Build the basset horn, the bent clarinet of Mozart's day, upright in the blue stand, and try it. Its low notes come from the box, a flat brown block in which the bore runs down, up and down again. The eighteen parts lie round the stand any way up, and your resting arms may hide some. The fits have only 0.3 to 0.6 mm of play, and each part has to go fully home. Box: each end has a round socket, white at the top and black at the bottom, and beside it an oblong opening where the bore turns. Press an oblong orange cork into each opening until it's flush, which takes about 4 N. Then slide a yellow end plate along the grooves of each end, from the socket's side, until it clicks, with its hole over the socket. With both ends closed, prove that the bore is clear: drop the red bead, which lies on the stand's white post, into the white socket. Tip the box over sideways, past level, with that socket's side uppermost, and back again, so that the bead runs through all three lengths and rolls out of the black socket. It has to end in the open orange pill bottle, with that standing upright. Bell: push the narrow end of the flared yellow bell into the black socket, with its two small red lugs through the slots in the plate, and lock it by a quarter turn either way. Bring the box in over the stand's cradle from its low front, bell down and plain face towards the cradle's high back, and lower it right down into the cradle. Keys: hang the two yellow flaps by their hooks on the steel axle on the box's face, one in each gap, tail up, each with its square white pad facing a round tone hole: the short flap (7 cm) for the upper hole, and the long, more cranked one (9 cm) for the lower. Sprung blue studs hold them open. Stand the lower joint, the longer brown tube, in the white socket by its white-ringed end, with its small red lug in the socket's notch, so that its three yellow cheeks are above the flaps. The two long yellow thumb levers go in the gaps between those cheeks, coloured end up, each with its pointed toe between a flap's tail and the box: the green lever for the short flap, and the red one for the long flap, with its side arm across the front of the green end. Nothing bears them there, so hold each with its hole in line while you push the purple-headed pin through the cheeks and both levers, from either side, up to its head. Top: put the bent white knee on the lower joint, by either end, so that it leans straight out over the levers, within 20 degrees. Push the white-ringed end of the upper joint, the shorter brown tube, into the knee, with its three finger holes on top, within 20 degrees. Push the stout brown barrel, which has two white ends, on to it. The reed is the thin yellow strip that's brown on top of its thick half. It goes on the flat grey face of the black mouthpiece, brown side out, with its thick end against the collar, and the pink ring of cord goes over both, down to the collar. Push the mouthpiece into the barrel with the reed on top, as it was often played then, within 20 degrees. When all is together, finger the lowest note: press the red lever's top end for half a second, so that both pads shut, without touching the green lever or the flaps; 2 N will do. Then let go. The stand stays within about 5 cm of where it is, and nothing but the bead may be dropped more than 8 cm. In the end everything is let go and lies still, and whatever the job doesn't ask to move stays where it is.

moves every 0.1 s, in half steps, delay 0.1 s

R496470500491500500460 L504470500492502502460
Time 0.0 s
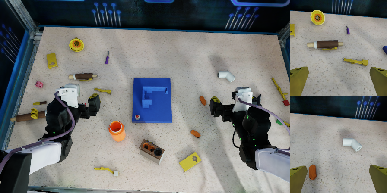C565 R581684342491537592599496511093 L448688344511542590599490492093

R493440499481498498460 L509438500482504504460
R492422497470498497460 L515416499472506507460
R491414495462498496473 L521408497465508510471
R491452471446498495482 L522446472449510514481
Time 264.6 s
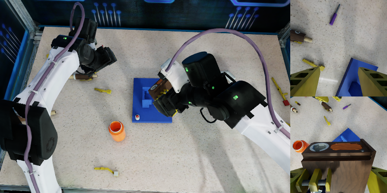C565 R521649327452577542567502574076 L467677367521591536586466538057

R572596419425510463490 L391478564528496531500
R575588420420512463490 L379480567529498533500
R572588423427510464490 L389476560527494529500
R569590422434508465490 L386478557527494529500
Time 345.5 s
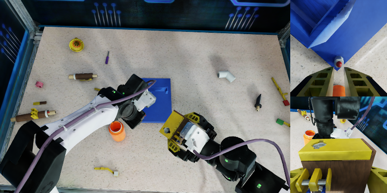C565 R529658303432534565557468576076 L497696324520596518569499428013

L511516504
L509512500
L508508498
L508506498
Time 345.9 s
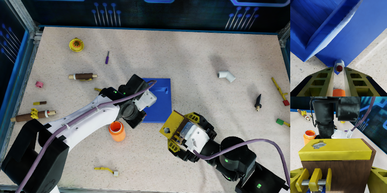C565 R529658303432534565557468576076 L498697325520596518569500428013

L505506497
L505506497
L505506497
L504504498
hold
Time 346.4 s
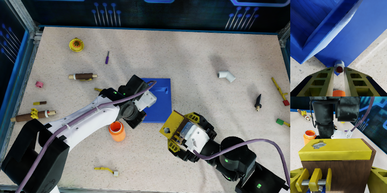C565 R529658303432534565557468576076 L498698325520596519569500428013

hold
hold
hold
L501502497
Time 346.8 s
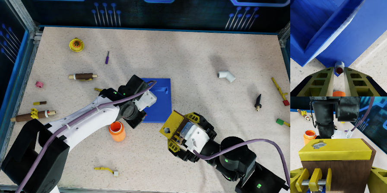C565 R529658303432534565557468576076 L498698325521596520569500428013

L501502497
hold
L500502496
hold
L500502496
L501502497500500500487
L501502497500500500487
L499502498500498500493
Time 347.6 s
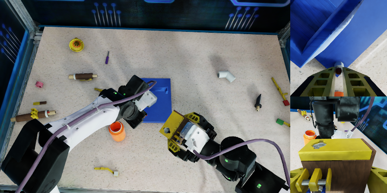C565 R529658303432534565557468576076 L498698325521596520569500428008

L499502498500498500493
L498502496500498500493
L498502496
L499502498
L498502496
L496502497
